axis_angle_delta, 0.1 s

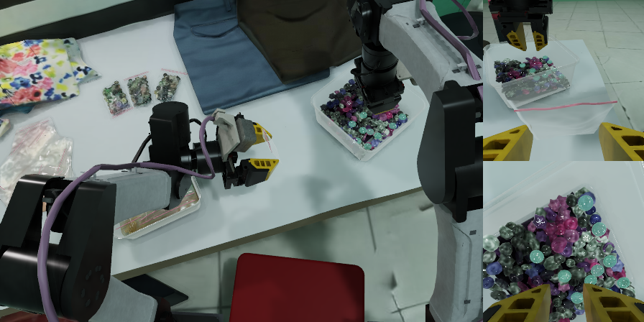R 438 -160 87, 6 -14 -99, -96 -27 -2, 24. L 310 43 123, 25 -94 -25, -96 -26 2, 48. Camera -4 -2 745, 42 13 -90, 5 -99 -12

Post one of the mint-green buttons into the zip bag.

right position: 0.0 0.5 -0.2; rotation: 0.57 0.39 -0.72 0.2; gripper: 2.5
left position: 0.0 0.0 0.0; gripper: 4.4
